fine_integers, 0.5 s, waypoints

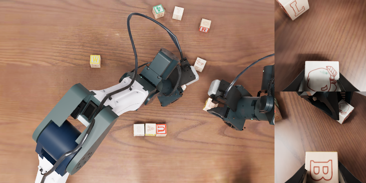R 261 -189 79, 25 59 -77, 91 -41 -1, 29. L 342 -101 17, 26 -57 -78, -91 -42 0, 29. Camera 26 37 894, 32 -2 -95, 0 -100 2
26127,-18895,7894,-22180,-14373,-7977,2893,34166,-10133,1719,22455,-14422,7878,2911

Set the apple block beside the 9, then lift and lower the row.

25867,-18343,8659,-21977,-14793,-8364,884,33899,-9885,6304,22057,-14516,8080,847
